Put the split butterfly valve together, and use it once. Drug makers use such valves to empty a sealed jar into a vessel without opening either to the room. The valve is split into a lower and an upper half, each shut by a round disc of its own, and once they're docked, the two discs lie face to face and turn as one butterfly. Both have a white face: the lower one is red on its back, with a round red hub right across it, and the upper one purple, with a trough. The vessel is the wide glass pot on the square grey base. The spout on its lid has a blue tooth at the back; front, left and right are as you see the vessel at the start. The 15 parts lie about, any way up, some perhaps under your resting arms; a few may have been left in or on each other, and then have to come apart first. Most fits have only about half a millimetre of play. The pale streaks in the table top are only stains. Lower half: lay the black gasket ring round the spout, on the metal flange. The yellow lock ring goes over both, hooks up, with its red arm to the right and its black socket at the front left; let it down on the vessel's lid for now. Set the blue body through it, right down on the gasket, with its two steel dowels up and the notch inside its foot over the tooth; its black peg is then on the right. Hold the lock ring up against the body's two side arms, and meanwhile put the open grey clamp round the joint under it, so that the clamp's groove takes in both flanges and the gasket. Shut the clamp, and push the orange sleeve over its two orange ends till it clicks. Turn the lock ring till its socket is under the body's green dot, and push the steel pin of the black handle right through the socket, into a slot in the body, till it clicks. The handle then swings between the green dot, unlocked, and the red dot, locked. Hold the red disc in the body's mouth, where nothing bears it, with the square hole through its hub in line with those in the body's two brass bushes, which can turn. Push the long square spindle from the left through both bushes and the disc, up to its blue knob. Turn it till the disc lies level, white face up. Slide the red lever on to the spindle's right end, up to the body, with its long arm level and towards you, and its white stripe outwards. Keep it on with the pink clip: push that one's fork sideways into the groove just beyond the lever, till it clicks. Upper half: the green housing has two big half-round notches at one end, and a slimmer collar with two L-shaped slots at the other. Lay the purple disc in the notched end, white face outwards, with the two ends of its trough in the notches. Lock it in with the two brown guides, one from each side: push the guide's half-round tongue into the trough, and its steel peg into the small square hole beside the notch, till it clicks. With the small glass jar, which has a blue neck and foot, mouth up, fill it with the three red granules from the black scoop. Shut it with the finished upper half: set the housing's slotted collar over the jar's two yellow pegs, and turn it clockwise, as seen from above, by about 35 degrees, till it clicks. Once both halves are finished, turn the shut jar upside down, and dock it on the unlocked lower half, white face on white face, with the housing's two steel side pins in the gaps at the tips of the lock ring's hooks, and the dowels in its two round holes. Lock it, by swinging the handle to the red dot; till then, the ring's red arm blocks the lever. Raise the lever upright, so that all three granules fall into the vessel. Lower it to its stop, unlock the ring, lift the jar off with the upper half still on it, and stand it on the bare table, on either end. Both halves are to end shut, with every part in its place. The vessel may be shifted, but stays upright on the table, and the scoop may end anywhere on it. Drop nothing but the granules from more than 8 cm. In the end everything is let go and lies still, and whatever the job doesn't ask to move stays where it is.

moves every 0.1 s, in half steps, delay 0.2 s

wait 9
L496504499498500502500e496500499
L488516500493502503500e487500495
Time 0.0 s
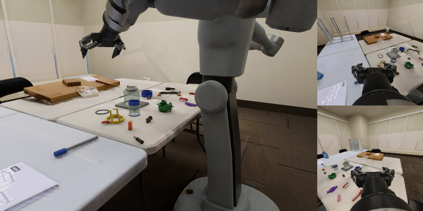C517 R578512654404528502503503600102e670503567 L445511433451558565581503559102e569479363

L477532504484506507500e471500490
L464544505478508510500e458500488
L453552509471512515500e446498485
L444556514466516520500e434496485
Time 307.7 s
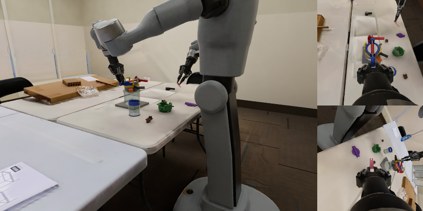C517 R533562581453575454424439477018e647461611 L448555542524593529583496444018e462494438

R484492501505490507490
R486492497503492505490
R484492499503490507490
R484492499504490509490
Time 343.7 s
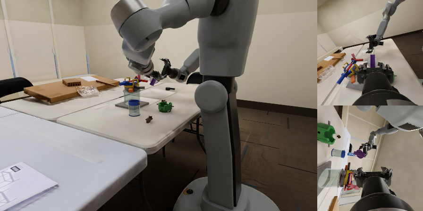C517 R496531557442468425536408512092e602487621 L494546536520546586590526465056e486487382

L515526495479500502490
L517524497477500504490
L517518495484502501490
L515516497485502501490
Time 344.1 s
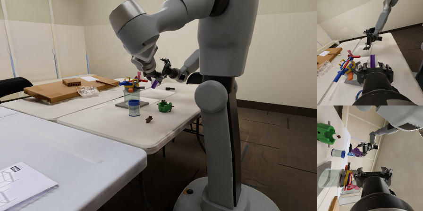C517 R496531557442468425536407512092e603489621 L496551535519558579590523462056e484490385

L513526494479500502490
L519524496477502502490
Re511512496 L515518497483502503490
Re511514494 L513518496483500503490
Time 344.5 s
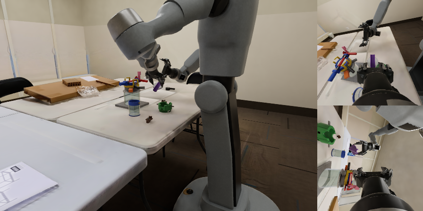C517 R496531557442468425536407512092e603489621 L499556534518569570589519459056e481493391

L516526493479500502490
L515526495477502504490
L504526491481502504490e427392571
L500528488480500506490e442402578
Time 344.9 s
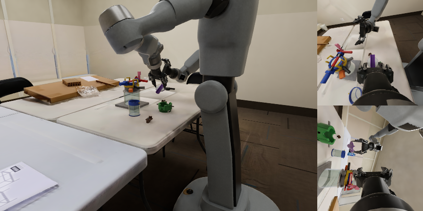C517 R496531557442468425536407512092e605490620 L503559534518577561589513456056e472487401

L504530489478500506490
L508526491478502506490
Re509512496 L504524491481500504490e471430584
Re511514494 L502522492483500505490
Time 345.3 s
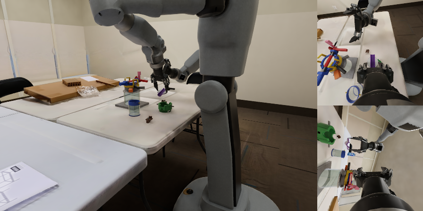C517 R496531557442468425536407512092e605491620 L505564533516586549588509454056e460468417

L501520494485500503460
L501520494487500504464
L499518496487500504479e494460560
L500500500500500500491
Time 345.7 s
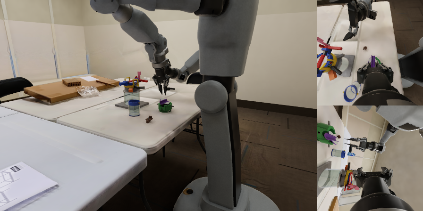C517 R496531557442468425536407512092e606492619 L507568532515591539588505453014e456458431

L500500500500500500500
L504508491
L503506496
hold
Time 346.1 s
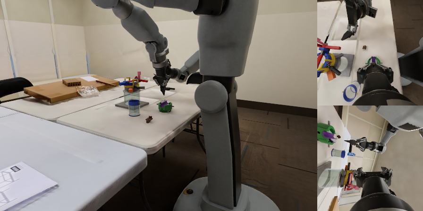C517 R496531557442468425536407512092e606492619 L507569531515592536588504453000e455454437

Le499510494
Le499510494
hold
hold
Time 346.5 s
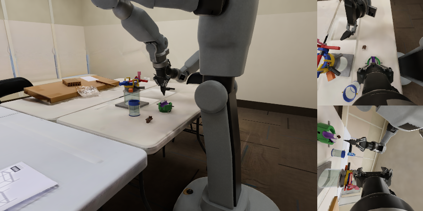C517 R496531557442468425536407512092e606492619 L507569531515592535588504453000e455454437

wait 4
L498502502
L495506503
L495508503e501468525
L495508503e502456533
L487506504
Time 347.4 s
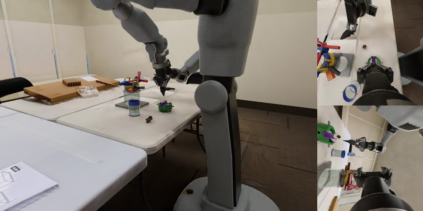C517 R496531557442468425536407512092e606492619 L507570531515592535588504453000e455454438

L489508502
L493506503e505468527
L495508503e507456538
L487506504
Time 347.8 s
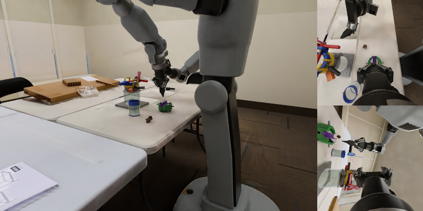C517 R496531557442468425536407512092e606492619 L506571532515592535588503453000e455449442

L487508502
L491506502e506470530
L495506503e509462536
L489506502
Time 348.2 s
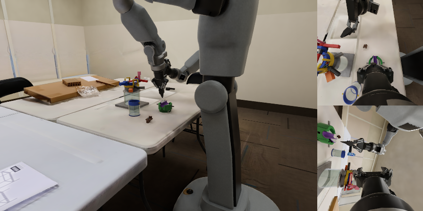C517 R496531557442468425536407512092e606492619 L505573533515592535588503453000e456444447

L492510500
L496510501e506484524
L498510502e509480528
L491508502
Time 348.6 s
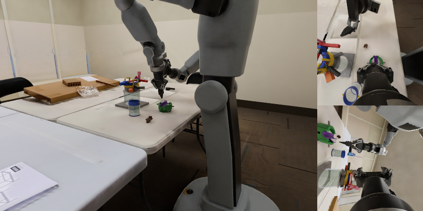C517 R496531557442468425536407512092e606492619 L505574533515592535588503453000e457440451

L492508500
L496508501
L498510500e504494519
L498510500e506492520
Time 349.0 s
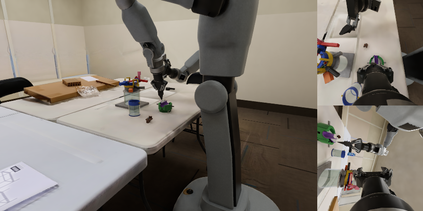C517 R496531557442468425536407512092e606492619 L504576533515592535588504453000e458439455

L496508499
L496508501
L498510502
L498512500
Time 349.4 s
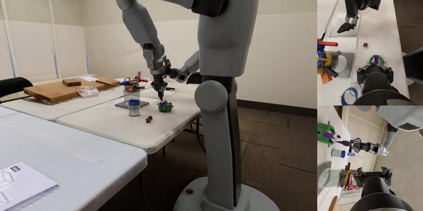C517 R496531557442468425536407512092e606492619 L504578533515592535588504453000e459438457

L498510500
L498510500
L498508500
L498508500
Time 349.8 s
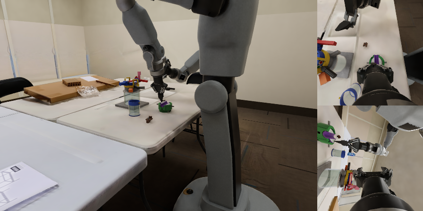C517 R496531557442468425536407512092e606492619 L504579533515592535588504453000e458439458

L500506500e502496511
Le502494511
hold
L496498501
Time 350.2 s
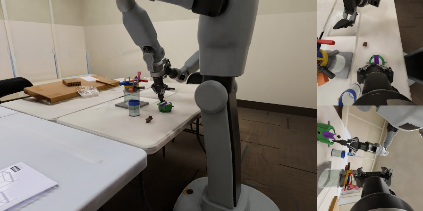C517 R496531557442468425536407512092e606492619 L504581533515592535588503453000e458440459

hold
hold
hold
hold
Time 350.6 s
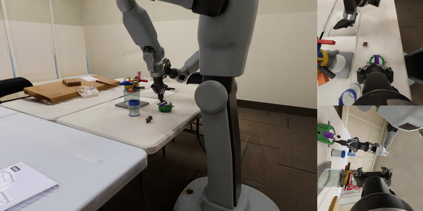C517 R496531557442468425536407512092e606492619 L504581533515592535588504453000e459438459

L500468500
L500436500
L496406489500500500540
L493394472500502500540
L498434481502502500538
L503480493502500500519
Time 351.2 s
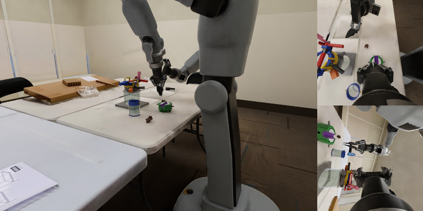C517 R496531557442468425536407512092e606492619 L502567531514593535588504453017e461430453

L505502495500500500507
hold
hold
hold
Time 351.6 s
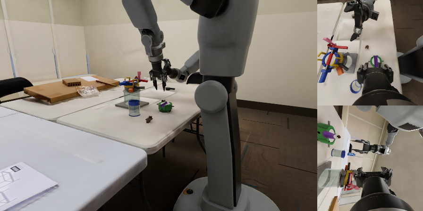C517 R496531557442468425536407512092e606492619 L502561530514592536588505453045e463424448

L497516475492500500500e502496509
L481548419476498506500e511482529
L457572353461496513500e521466549
L437572312454496517500e528458556
L432550318458494518500e529460550
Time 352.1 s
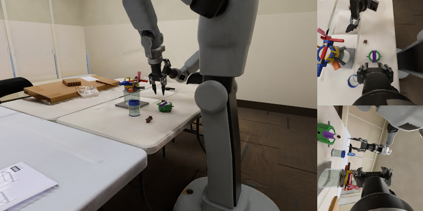C517 R496531557442468425536407512092e606492619 L499568519511596525589502454045e464422451

L447524374471494513500e522472535
L478506447487498506500e511488514
L496498491
hold
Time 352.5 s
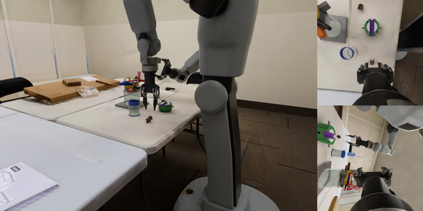C517 R496531557442468425536407512092e606492619 L488577488501600501590500456045e468416460

hold
hold
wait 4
R520462483490496488460
R539422469478494477460
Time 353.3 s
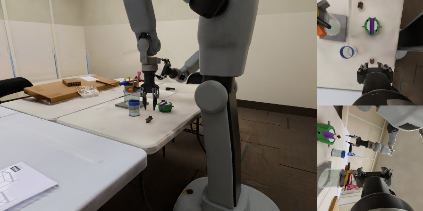C517 R496531557442468425536407512092e608491619 L488577488500600500590500456045e469416460

R547402458472492474460
R546410454474490475468
R540422453474490475480
R534430454474490475490
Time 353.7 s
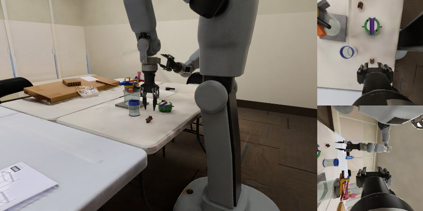C517 R503518551439467428520406527046e617484620 L488577488500600500590500456045e469416460

R528442452472490474500
R521450455472490474500
R515466454474490475500e504480503
R510474457474490475500e497482504
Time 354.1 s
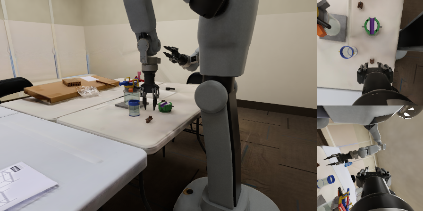C517 R509505543437466430499411545032e625477620 L488577488500600500590500456045e469416460

R504486458474490475500
R500492459474490475500
R494504460475490473500
R491512462475490473500
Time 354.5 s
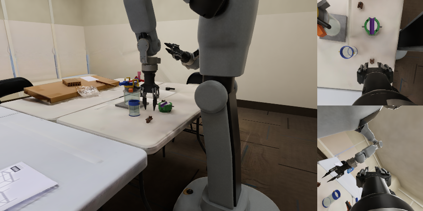C517 R510501535434465433479423560031e625475620 L488577488500600500590500456045e469416460

R487522465474490475500
R482528468474490475500
R474542475475490473500
R472552478475490473500
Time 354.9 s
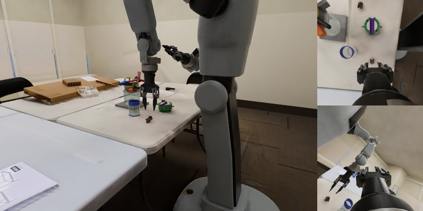C517 R507504528432466435462441571031e619478621 L488577488500600500590500456045e469416460

R467560483477492473500
R467564490474490475500
R477538502482496486500e565610439
R471546513481498484500e537588448
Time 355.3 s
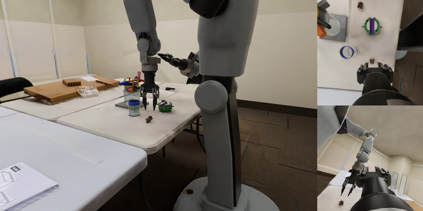C517 R501514523429470436447463576031e615488619 L488577488500600500590500456045e469416460

R463562513480498480500
R466556506483498482500
R470556506487496485500
R468562508485494483500
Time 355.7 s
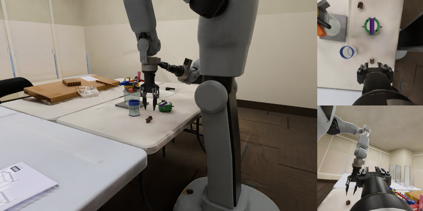C517 R496523524428470438441481578031e620505610 L488577488500600500590500456045e469416460

R465564513485496483500
R478540506492498490500
R482530507493498493500e500530478
R482530507492498490500e503534472
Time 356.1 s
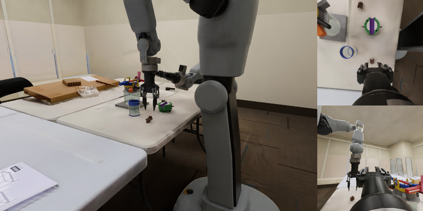C517 R490534526427472438437496577031e616512607 L488577488500600500590500456045e469416460

R480534510492500490500
R484528507493500493500
R487524506497498495500
R489520502497498495500e507528473
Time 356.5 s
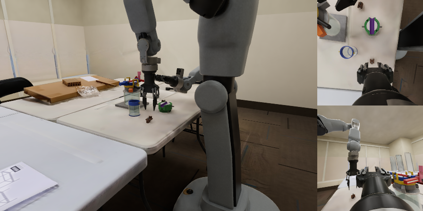C517 R487539527426472439436504576031e615517603 L488577488500600500590500456045e469416460

R489516504e515532466
R491514504494502497500
R491514504497500495500
R491514502497498495500
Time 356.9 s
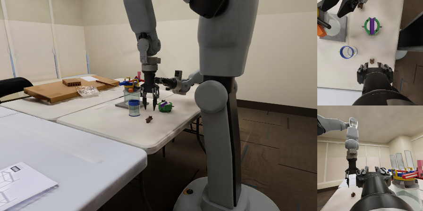C517 R485543528426473439435507576031e616521599 L488577488500600500590500456045e469416460

R493510503e509524473
R496506499e513522474
R498502502
hold
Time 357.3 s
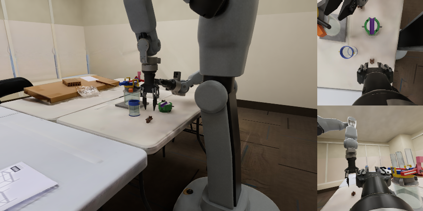C517 R484545528426473438434510575031e616523597 L488577488500600500590500456045e469416460

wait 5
L498510502
L498520502
L497524504
L497520504
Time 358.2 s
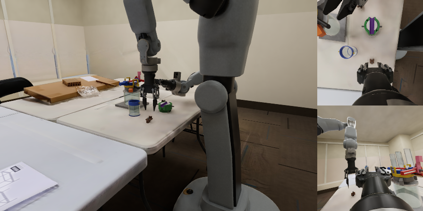C517 R484545528426473439435510575031e617524595 L488578488501600500590499456045e468416461

L497518504502500500500
L497518504
L498516502
L496514501
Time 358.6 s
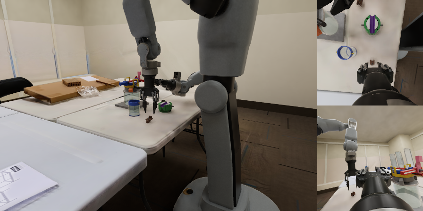C517 R484545528426473439435510575031e617524595 L488581488501600500590499456045e467420463

L496514501
L496512499
L498512500
L498512500
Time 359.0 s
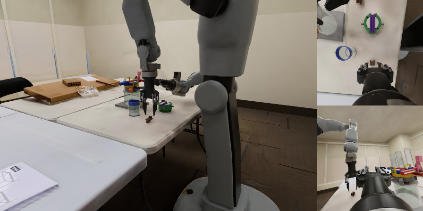C517 R484545528426473439435510575031e617524595 L488584488501600500590499456045e466423464

L498512500
L498510502
L498510502
L498508500
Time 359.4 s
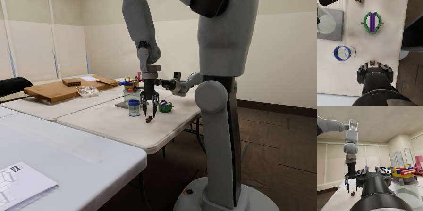C517 R484545528426473439435510575031e617524595 L488586488501600500590499456045e465424464

L498510500
L498510502
L496512499
L496512501
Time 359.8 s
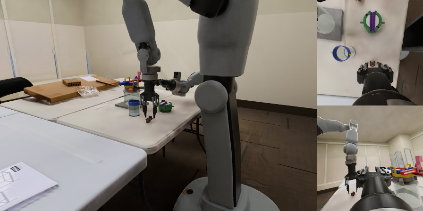C517 R484545528426473439435510575031e617524595 L488587488501600500590499456045e465426465

L498508500
L498504500502500502460e495508493
L498502500502500502460e496506491
L502502498500500500465
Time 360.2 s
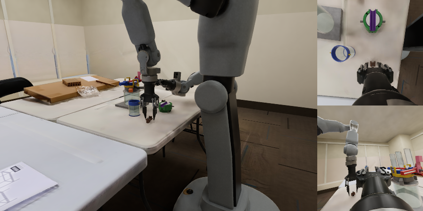C517 R484545528426473439435510575031e617524595 L488589488500600500590500456040e464427465

L502502500500500500475
L500502500500500500475
L500502500500500500475
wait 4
L500474500
L500448500
L495428515507502495490
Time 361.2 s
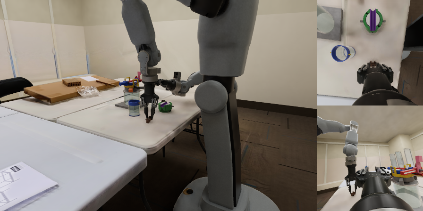C517 R484545528426473439435510575031e617524595 L488588488500600501590500456025e464426464

L495424527512506488490
L484432540518510483490
L480440549522512480490
L471444553524512480490
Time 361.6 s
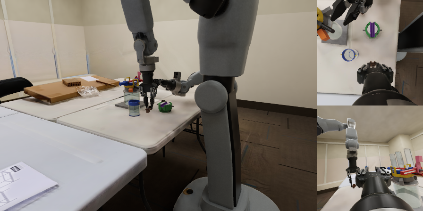C517 R484545528426473439435510575031e617524595 L488575492507600506588497453025e468415455

L471444555524512480490
L471446555522512480490
L469444555524514480490
L468442559524514480490
